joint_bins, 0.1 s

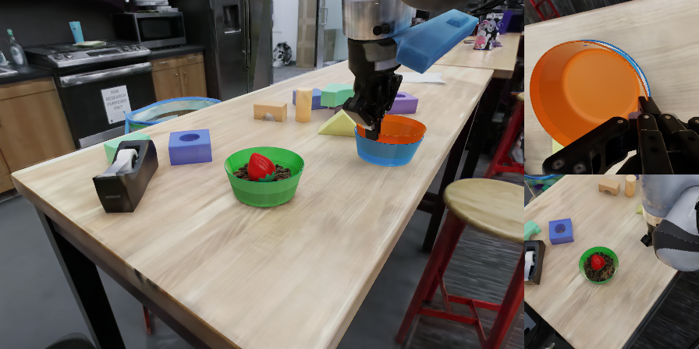R joints -4 -15 2 -152 -20 138 13, 409 -52 63, 0 -24 -97, 0 97 -24, 2. Camera 158 425 263, 65 -58 -48, -67 -74 -1

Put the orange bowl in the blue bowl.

128 127 128 127 128 128 128 75
